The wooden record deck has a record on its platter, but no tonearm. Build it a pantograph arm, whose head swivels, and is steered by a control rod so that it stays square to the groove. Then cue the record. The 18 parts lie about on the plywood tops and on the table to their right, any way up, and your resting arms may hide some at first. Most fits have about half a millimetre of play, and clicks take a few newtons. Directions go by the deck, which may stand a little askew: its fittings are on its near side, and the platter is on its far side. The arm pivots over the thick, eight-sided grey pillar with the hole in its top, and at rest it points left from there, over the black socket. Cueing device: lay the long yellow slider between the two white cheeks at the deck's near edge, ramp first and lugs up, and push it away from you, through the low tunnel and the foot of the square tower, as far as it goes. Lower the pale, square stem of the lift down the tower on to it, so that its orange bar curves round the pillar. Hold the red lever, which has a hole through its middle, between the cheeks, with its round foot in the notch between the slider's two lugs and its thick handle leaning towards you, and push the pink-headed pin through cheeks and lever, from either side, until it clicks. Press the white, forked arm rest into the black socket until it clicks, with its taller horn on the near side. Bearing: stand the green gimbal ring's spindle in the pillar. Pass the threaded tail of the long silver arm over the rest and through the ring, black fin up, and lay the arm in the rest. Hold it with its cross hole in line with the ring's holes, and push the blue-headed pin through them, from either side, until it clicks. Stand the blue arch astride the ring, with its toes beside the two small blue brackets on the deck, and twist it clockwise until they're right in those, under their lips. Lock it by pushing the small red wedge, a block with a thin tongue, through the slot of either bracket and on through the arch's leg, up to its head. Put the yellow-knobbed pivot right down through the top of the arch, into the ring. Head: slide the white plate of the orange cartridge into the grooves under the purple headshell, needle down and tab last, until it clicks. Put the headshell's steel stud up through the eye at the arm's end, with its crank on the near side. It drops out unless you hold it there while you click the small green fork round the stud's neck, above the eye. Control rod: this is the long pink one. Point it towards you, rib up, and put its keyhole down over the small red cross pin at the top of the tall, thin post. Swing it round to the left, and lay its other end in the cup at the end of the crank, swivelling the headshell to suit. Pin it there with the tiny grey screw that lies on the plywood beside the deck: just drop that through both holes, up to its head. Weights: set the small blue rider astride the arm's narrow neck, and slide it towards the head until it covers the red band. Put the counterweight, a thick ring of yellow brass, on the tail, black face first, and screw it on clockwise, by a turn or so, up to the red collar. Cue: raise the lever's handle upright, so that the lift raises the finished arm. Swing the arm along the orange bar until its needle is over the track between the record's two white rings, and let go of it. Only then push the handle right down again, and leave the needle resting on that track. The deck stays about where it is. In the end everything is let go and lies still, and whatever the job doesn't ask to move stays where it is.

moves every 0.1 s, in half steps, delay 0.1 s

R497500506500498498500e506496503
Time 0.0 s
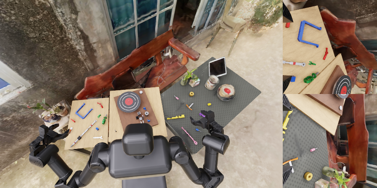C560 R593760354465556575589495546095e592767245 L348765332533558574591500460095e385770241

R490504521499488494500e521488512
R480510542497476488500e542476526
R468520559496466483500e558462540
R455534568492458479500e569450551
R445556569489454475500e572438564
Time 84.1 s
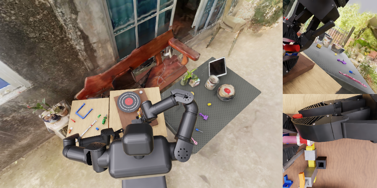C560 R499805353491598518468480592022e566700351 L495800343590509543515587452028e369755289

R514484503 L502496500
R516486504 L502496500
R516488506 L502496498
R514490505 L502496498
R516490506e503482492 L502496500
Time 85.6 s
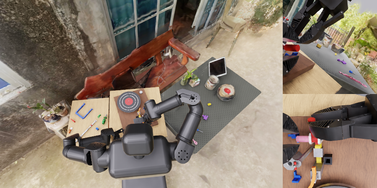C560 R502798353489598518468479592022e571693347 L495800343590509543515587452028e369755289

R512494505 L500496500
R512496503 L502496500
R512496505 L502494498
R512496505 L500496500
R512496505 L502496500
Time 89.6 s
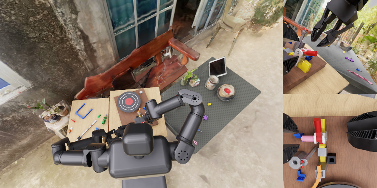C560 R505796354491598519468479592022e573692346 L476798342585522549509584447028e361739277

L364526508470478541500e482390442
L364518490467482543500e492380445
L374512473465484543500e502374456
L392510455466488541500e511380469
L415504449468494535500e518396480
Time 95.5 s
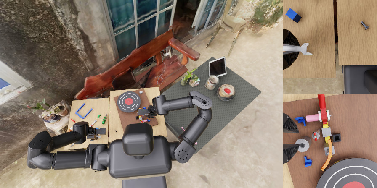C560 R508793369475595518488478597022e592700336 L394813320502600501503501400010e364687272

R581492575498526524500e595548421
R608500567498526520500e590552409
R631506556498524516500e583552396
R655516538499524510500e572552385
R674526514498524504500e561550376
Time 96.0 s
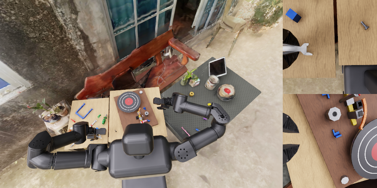C560 R533792385465590524510478597022e612711316 L394813320502600501503501400010e364687272

R687536485494524499500e547546370
R691542457490522495500e534542367
R692546431487522491500e520534367
R680550408485520488500e507532372
R666548390483518486500e496526379
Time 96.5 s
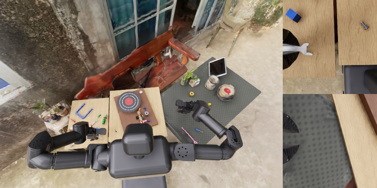C560 R581802375474594523527484595022e621722284 L394813320502600501503501400010e364687272

R650546375479518486500e487518388
R626542372477516488500e482514404
R603534380479514490500e480510418
R577526395483512490500e481506434
R553518419487508493500e483504452
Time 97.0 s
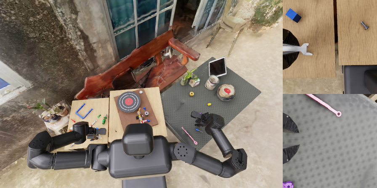C560 R615812345488599509539496592022e618726259 L394813320502600501503501400010e364687272

R527510451490504497500e491502473
R510504481e497502490
R500500496
hold
hold
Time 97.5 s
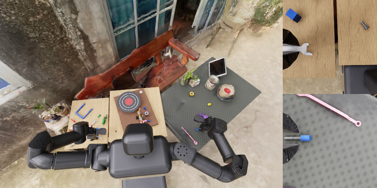C560 R620814337491600503542501591022e616727253 L394813320502600501503501400010e364687271

hold
L510500503500498496491e498502496
L537498512504494480491e494514483
L570494527508488463491e489528469
L594482548513482449491e484542462
L608464567518482440491e484550464
L606444581522484438491e485554468
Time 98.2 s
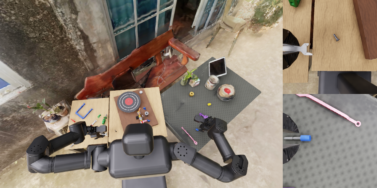C560 R620814337491600503542501591022e616727253 L414809328537592510514505401010e361694266

L590432582524486444491e488550477
L567434569521488456491e491540485
L538454544513492473491e495526493
L514480522505496488491e498512498
L501496506
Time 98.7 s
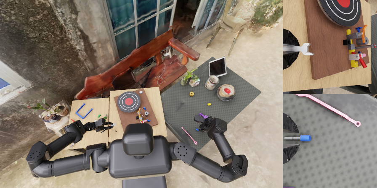C560 R620814337491600503541501591022e616727253 L429797341563573526525512404010e359703262

hold
hold
hold
L505500509502500496491e498510504
L524502523506498484491e493532511
L548502541509494471491e488564523
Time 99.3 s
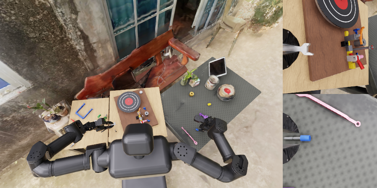C560 R620814337491600503541501591022e616727253 L430796343565571527526513404010e359706263

L569502553512492459491e488590535
L586502561515490451491e495610548
L598504560513490447491e506620561
L609504555509494447491e519622574
L612506546507496450491e532618580
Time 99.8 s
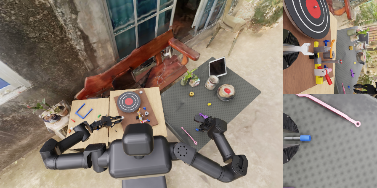C560 R620814337491600503541501591022e616727253 L451796357585536539538511408010e359729274

L611506532507496454491e542606579
L605506519504500460491e549588575
L592504507501502470491e548568565
L570502505502502480491e539548550
L542500500501502488491e525528531
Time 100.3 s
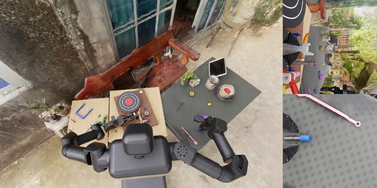C560 R620814337491600503541501591022e616727253 L479796363591500541541500409010e369753292

L514502501e511510513
hold
hold
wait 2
L500504500500502500491
L500510500
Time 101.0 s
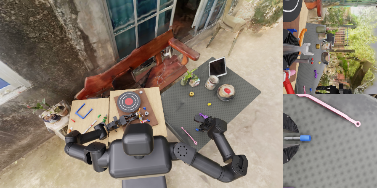C560 R620814337491600503541501591022e616727253 L481796363591499541541500409010e371756295

L502514500500504500491
L502512498
L500512498500504500491
L500514498
L500512500
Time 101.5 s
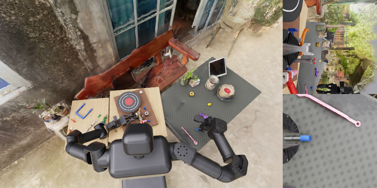C560 R620814337491600503541501591022e616727253 L481798364593497538538500407010e372757296

L498514500
L498516500
L498518500
L498520500
L498522500
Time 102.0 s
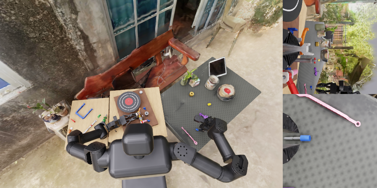C560 R620814337491600503541501591022e616727253 L481798363593496537537501407010e373758296

L500526500
L500528500497500506491
L498530500495500506491
L498530500495498506491
L498530502496498504491
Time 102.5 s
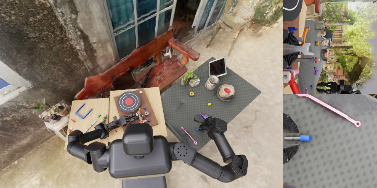C560 R620814337491600503541501591022e616727253 L481799363593496537537501407010e374759297

L498528502496498504491
L496524502495498506491
L496524500495498506491
L496522500495498506491
L496522500495498506491
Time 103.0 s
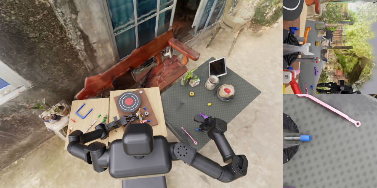C560 R620814337491600503541501591022e616727253 L482799363593496537537501407010e374759297

L496522500
L496522500
L496522500
L496522500
L496522500
L496522500
L496522500
L496522500
L496522500
L498514500498502502491e504504502
L498498500501504494492e509508507
L496492502503506492491e509508509
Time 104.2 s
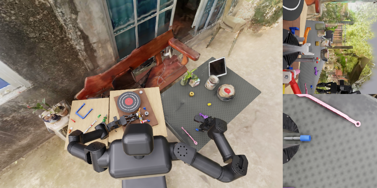C560 R620814337491600503541501591022e616727253 L482800363593495536537500407010e374759297

L498494500502504496492e506504505
hold
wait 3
L500504500
L500508500
L498510500
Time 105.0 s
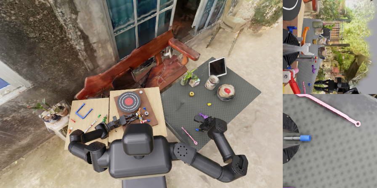C560 R620814337491600503541501591022e616727253 L481799363594492534534501406010e375760298

L498512502
L498514502
L498516502
L496518502
L496522502
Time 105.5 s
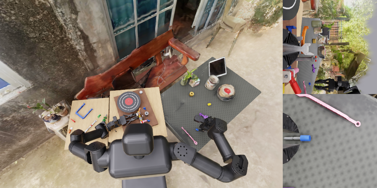C560 R620814337491600503541501591022e616727253 L481799363594491534534502406010e376761298

L498524502
L498514502
L496516502
L498514502
L498510502
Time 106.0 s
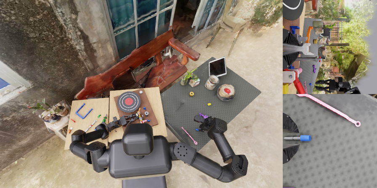C560 R620814337491600503541501591022e616727253 L481801363594491534534501406010e377762298

L498510502
L498508502
L498508502
L498508502
L498508502
L498508502
L498508502
L498506500
L498506502
L498506502
L498506500
L498506500
L498506502
L498506502
L498506500
L498506500
L498508500
L498510502
L498510500
L498510500
L498508502
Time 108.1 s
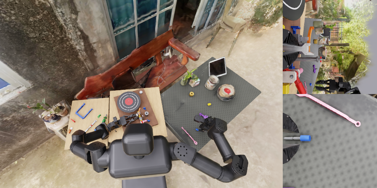C560 R620814337491600503541501591022e616727253 L481802363594491534534501406010e378763298

L498508502
L498508500
L498508500
L498508502
L498508502
L498508500
L498508500
L498508502
L498506502
L498508500
L500504500500500500514
L500500500500500500509
L494490497500500500507
L491472493
L486468495
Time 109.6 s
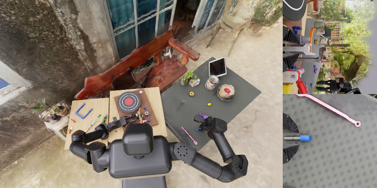C560 R620814337491600503541501591022e616727253 L480802363594492534535500406018e377762298

L488466495
L491466493
L489466493
L489466493
L495478493
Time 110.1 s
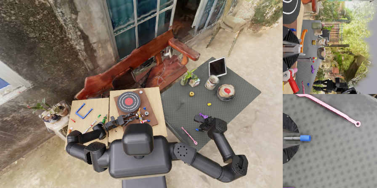C560 R620814337491600503541501591022e616727253 L477796362593492535535500406018e373757295

L501488494
L502494496
L504492496
L502494496
L502494496
L502494496
L502494496
L502494496
L502494498
L502496498
hold
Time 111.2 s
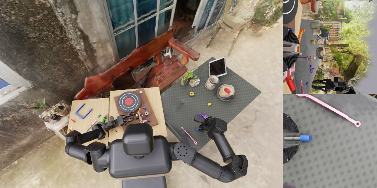C560 R620814337491600503541501591022e616727253 L476794362594492534534501406018e371756294

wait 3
L490502499496494500500e493496489
L458508500490480499500e482488464
L418518494484464500500e467478434
L385522484480452500500e460462416
L368522472478448502500e459446409
